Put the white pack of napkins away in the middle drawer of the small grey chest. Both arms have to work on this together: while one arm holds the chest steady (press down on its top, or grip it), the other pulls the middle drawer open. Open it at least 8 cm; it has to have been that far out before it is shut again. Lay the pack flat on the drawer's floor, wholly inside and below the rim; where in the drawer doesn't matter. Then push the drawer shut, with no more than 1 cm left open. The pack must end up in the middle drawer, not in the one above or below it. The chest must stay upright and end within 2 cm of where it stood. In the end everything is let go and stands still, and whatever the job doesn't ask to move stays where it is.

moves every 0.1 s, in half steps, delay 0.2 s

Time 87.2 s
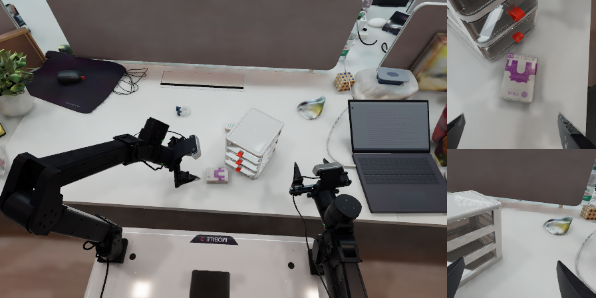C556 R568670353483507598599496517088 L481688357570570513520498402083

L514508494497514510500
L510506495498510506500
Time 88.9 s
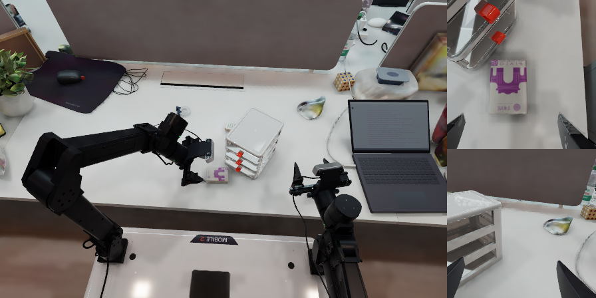C556 R568670353483507598599496517088 L488691356563578500504497400083

L530536511500498500500
L536544513500498500493
L529540513500496500493
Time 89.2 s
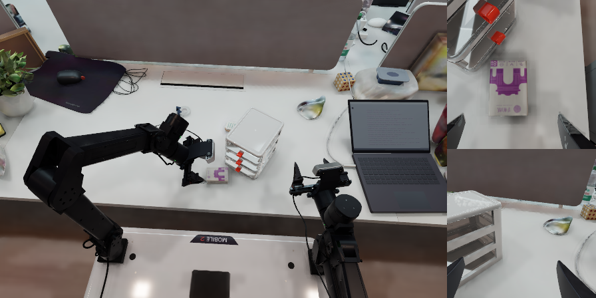C556 R568670353483507598599496517088 L490694356563578499503497400083

L522534511
L518530510
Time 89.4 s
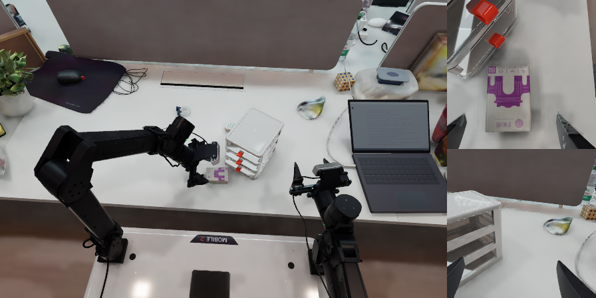C556 R568670353483507598599496517088 L493698357563578499503497400077

L511520505
L507516504
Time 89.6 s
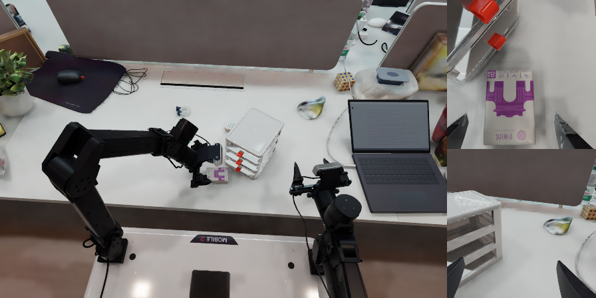C556 R568670353483507598599496517088 L495700358563578500504496400077

L508516502
L508520502
